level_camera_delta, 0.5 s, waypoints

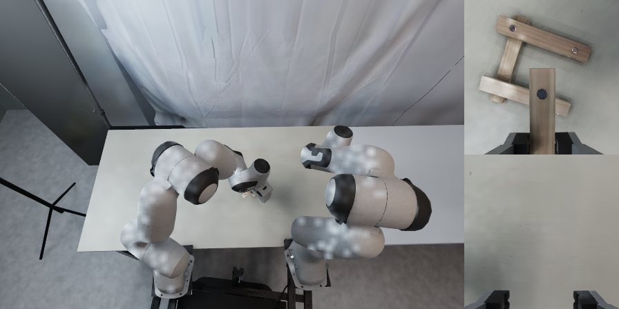R 415 1070 540, 0 100 0, 100 0 1, 46. L 94 1211 476, -10 99 3, 67 9 -73, 18. Camera 1281, 0 87 49, 100 0 0

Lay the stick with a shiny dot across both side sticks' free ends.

R500500500500500500499 L549538514498539504482
